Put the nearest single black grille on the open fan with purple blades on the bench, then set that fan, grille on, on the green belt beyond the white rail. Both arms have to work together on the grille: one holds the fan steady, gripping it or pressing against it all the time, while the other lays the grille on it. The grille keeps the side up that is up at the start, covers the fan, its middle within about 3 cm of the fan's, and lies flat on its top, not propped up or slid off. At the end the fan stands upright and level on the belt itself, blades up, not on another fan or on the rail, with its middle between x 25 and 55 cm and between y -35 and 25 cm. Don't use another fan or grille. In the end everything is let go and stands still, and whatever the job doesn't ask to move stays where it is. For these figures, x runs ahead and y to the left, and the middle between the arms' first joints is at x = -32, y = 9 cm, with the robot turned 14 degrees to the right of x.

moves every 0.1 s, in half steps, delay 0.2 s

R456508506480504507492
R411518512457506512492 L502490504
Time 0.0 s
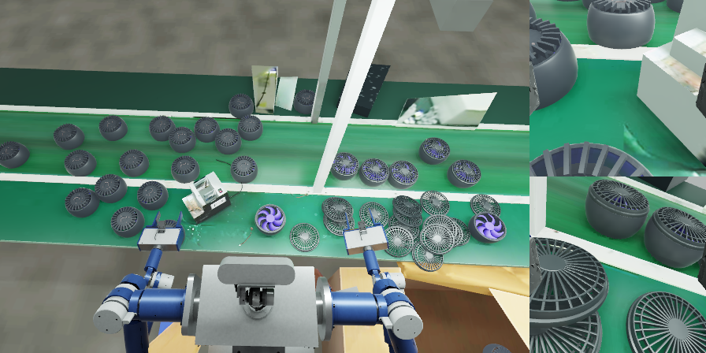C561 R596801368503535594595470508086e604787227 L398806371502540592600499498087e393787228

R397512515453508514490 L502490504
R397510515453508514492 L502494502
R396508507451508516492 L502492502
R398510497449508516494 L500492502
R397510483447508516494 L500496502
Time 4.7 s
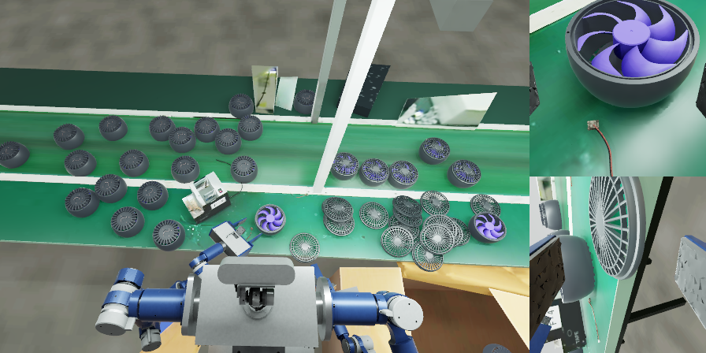C561 R549827315477541588510591460060e601755196 L486811356560555558569501428087e394801265

hold
R495522522522500507487 L510538502492504510500
R490542544543500512487 L522574507483508519500
R490534548542500510487 L524564511485506517500e553502531
R490524546534500508490 L523544513489504512500e557500513
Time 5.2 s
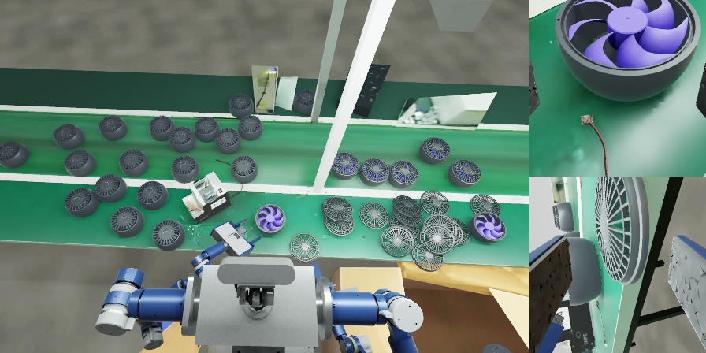C561 R549830318477530593506595471051e601761200 L488817356558561554568500427087e397801267

R490512540526500505491 L523526513494502506500
R490506538518500505493 L521508517
R495500522510500502463 L515506515
R500498506502500500465 L512508511e529498489
R500500500500500500488 L506504504e525498485
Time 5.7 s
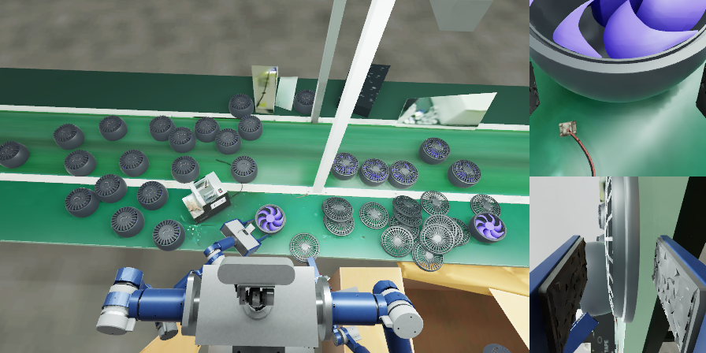C561 R547835329475503597501600497013e599779216 L494826360554569548566501425087e407801273

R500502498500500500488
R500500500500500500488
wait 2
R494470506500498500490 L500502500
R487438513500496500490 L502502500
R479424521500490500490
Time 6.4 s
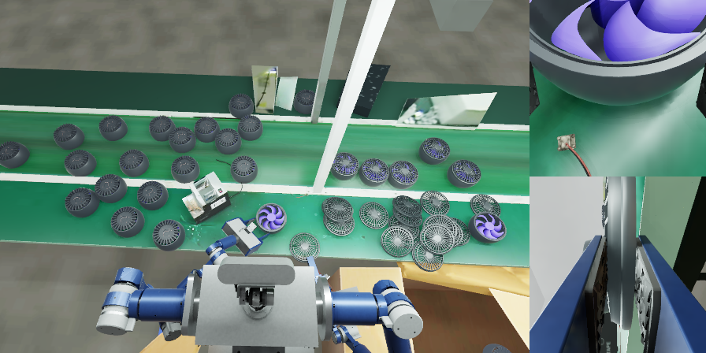C561 R546832330475503597500600497013e601779216 L494826361554568549566501425087e410801272

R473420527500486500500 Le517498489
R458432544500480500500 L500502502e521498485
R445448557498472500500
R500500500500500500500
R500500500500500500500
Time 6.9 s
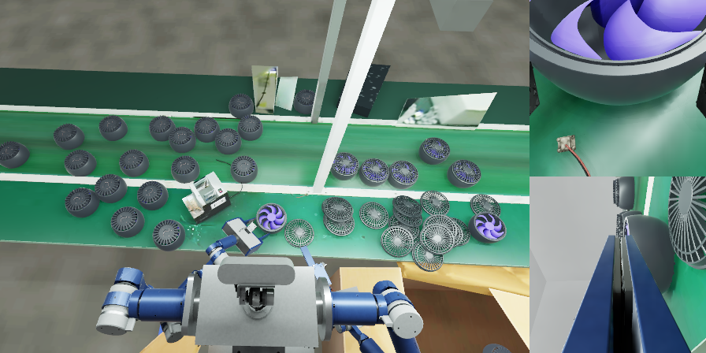C561 R537815337462504592500600495000e608777216 L495826361555568549566501425087e411801271

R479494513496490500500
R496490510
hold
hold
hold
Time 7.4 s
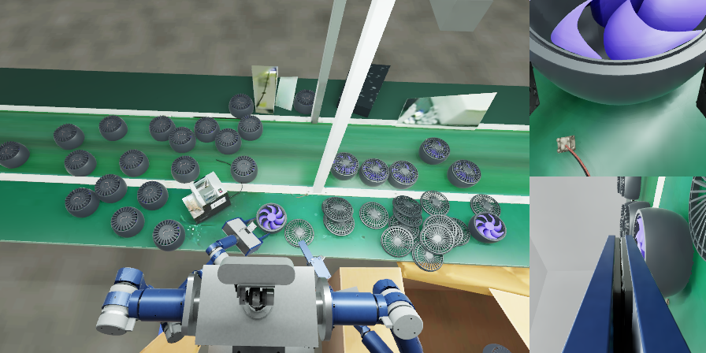C561 R536813340459504591501600496000e609779220 L495826361555568549566501425087e412800270

R503508528489502471517
R505518556481504443517
R505518562477504437524
R507516562477504437518
R509518562477504437522
R509516564477504437518
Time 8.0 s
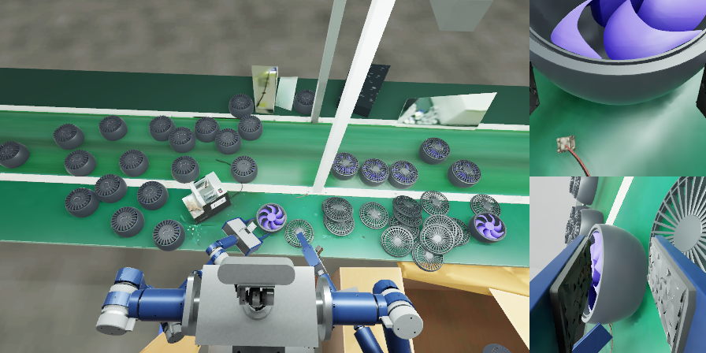C561 R536818350468533589541589481032e595782219 L495826361555568549566501425087e412800270

R507514560477494441512
R503512556474486447508
R503510554472476449500
R504508550468468450500
R504510548466466456500
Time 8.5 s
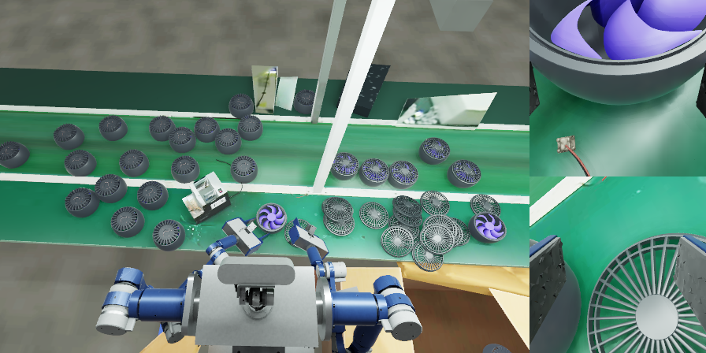C561 R538823367492567574587541472059e560790242 L495826361555568549566501425087e412800270

R502514548464466458500
R502524538461474468500
R501532530459482480500
R501540514472490491500
R500542504488498499500
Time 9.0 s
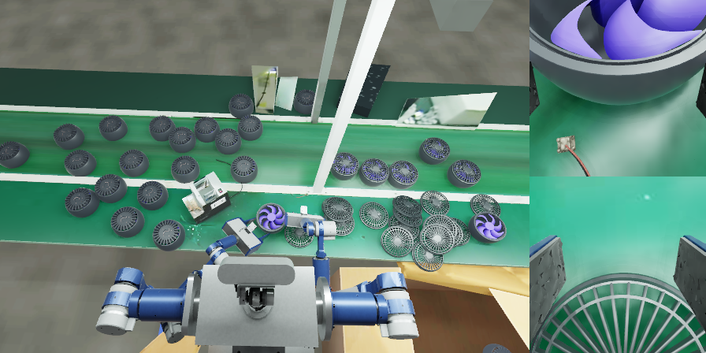C561 R539830376501589546600503491059e552792274 L495826361555568549566501425087e412800270

R499526476496500500500
R498504458504500500500
R496502452506500500500
R498502450504500500500
R498500450504500498500
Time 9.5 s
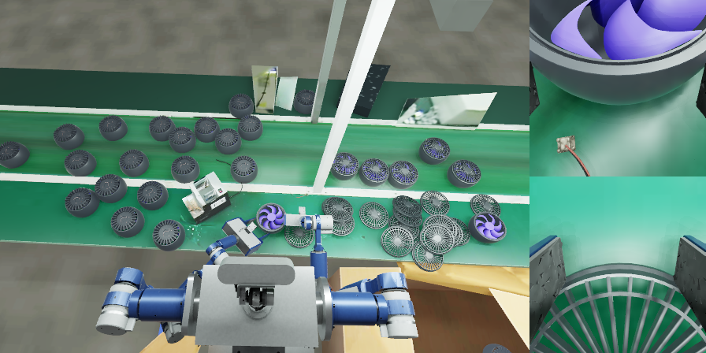C561 R538835372502591541600501493059e551791275 L495826361555568549566501425087e412800270

R496500452506500498500
R498502452506500500500
R498502450504500500500
R499476472516508509500
R500448494529514517500
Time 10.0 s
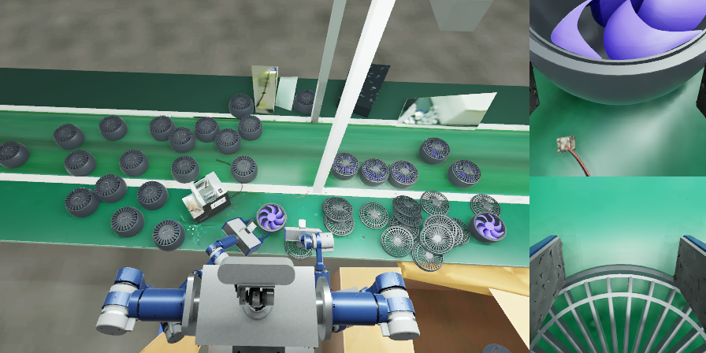C561 R538835358502589545600501493059e555793258 L495826361555568549566501425087e412800270

R499454488531520523500
R497470478529526531500
R497478470526526535500
R498484466526526537500
R500488460524528541500
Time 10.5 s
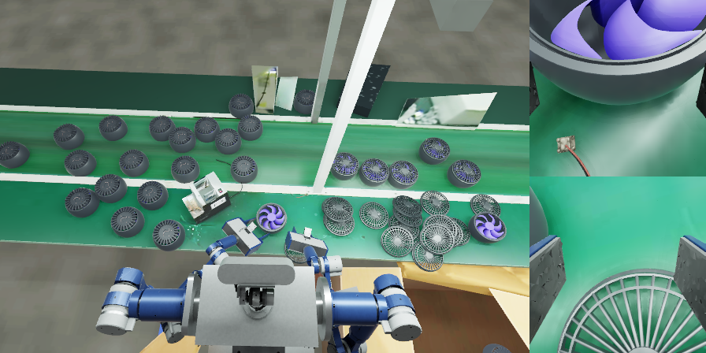C561 R538825355495575566594526477059e561790239 L495826361555568549566501425087e412800270

R500490456522526541500
R505494446518524543500
R507496436514522549500
R509500428508518550500
R512504422506516550500
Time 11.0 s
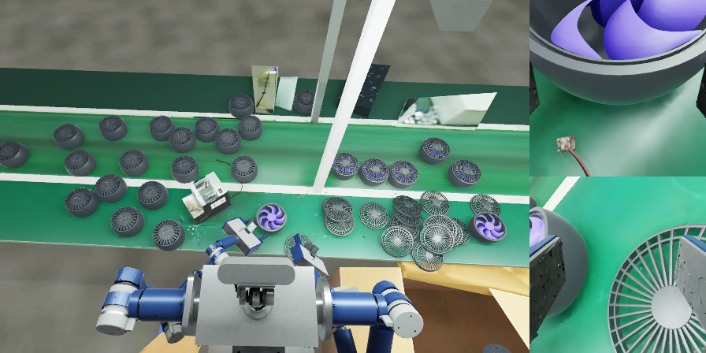C561 R538821344487554583566567466059e573775212 L495826361555568549566501425087e412800270

R514508421504514548500
R516512421502514548500
R516518423500516542500
R518526423496516534500
R512516457497508518500
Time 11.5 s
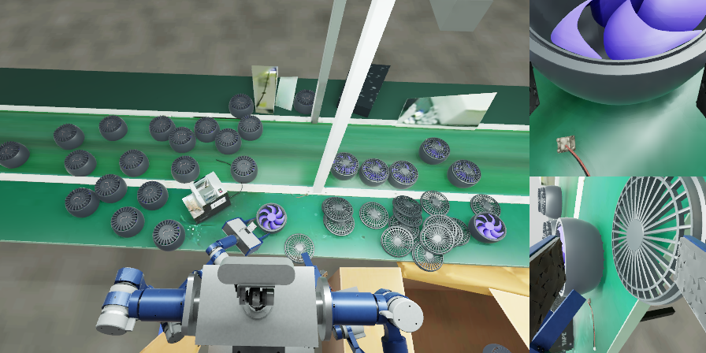C561 R541822323478542588522590463059e587759197 L495826361555568549566501425087e412800270

R504504490
hold
hold
hold
R495524518522500505488
R488546537543500512488
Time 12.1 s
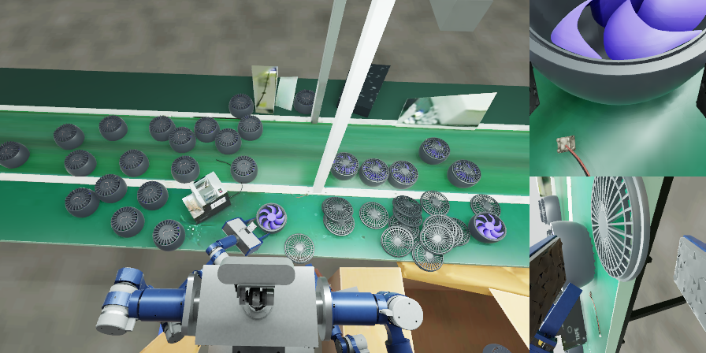C561 R544826314478541588510591460059e592755196 L495826361555568549566501425087e412800270

R488538543542500510487
R488524543534500508490
R490516538524500505491
R492506536518500505493e496546548
R495500520510500502463e501526528
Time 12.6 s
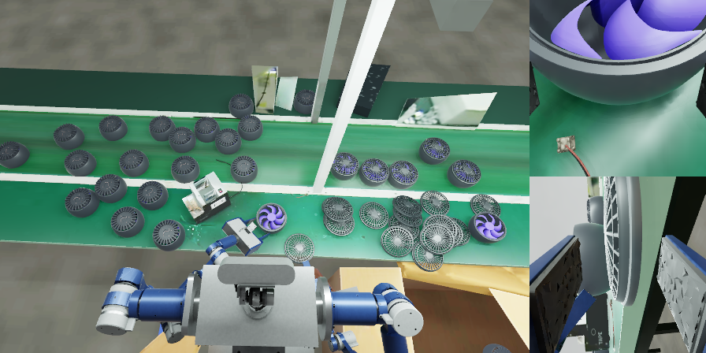C561 R541835325476509597502600491037e592775209 L495826361555568549566501425087e412800270

R500500506502500500465
R500500500500500500489
R500500500500500500489
R500498502500500500489
R498500500
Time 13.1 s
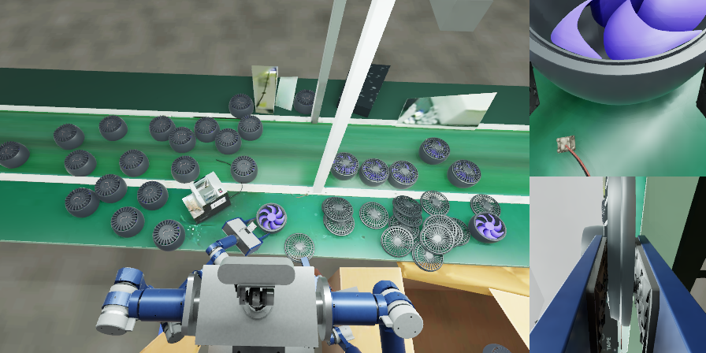C561 R540834328476503597500600497012e592779214 L495826361555568549566501425087e412800270

R496468504500496500490
R496434508
R489422514500490500490
R483418519500484500490
R468436541500478500490 L502500500e517498487
R453456560498472500490 Le521496485
R444472577498468498490 L502502500
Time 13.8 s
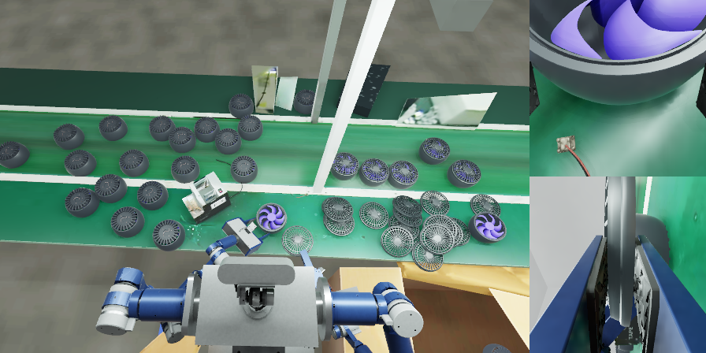C561 R536817332466504594500600496012e601776214 L495826362555568549566501425087e412800270

R436482589498466496490
R436486587498470498490
R440490583500474498490
R457502564500482498490
R472508545502490498490 Le517496487
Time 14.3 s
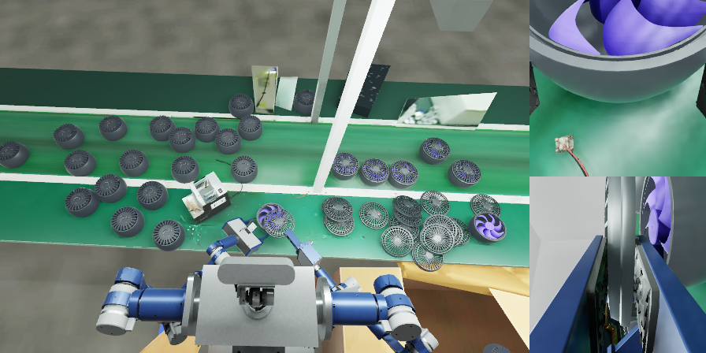C561 R520811353441507581502600494012e617787241 L495827361554569548566501425087e414800268

R483514525 L500502500e519496487
R491518516 L502502500
R494512506
hold
hold
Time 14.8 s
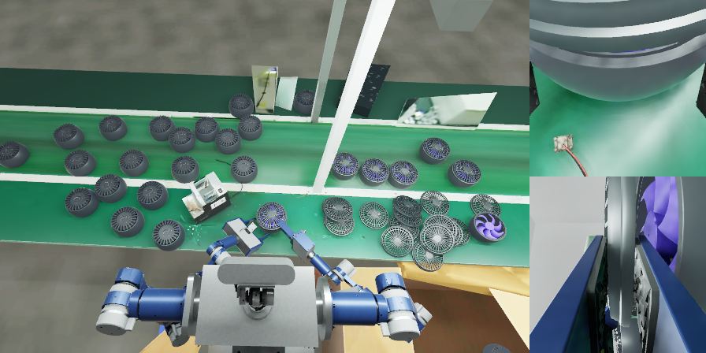C561 R515815362436508576505600494012e619791258 L495827361554569548566501425087e416800267

hold
hold
hold
hold
R500496502496500498515
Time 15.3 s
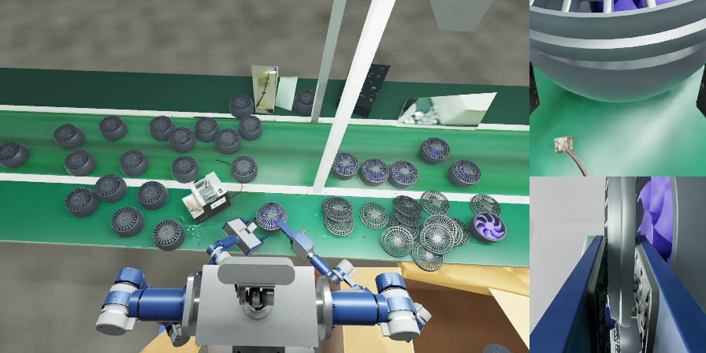C561 R514816362436508576505600494012e619791258 L495827361554569548566501425087e416800267

R500490502492500496515
R500500500481500485506 L500500502
R500510498469500475500 L500502500
R506504494465500470500
R510500490465500470500 L500502502
